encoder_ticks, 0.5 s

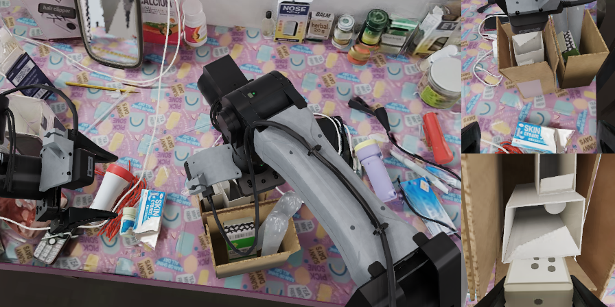R joints 40 117 109 -80 3 -78, 312 -32 140, 6 -1 -100, 89 46 4, 42. L joints 8 72 59 -66 55 79, 239 172 207, 21 -80 -56, -97 -23 -3, 84. Camera 57 -34 811, 39 6 -92, 14 -99 0
2501,3376,3285,1139,2080,1164,42,2133,2868,2716,1300,2675,2949,84

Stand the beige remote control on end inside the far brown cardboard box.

2500,3415,3269,1163,2076,1163,0,2133,2868,2716,1300,2675,2949,84
